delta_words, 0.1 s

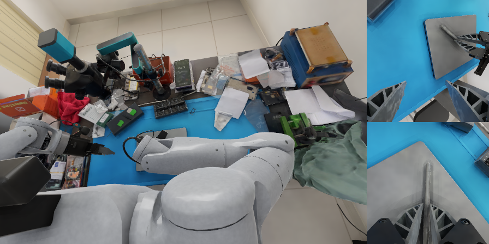R -236 684 180, -27 89 36, 56 -16 82, 8. L -406 613 129, 53 85 -7, 84 -53 -12, 59. Camera 709, -16 91 37, 99 17 0

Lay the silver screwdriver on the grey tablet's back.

R down 1 tipaway 0 close 2 L right 0 tipaway 0 open 1
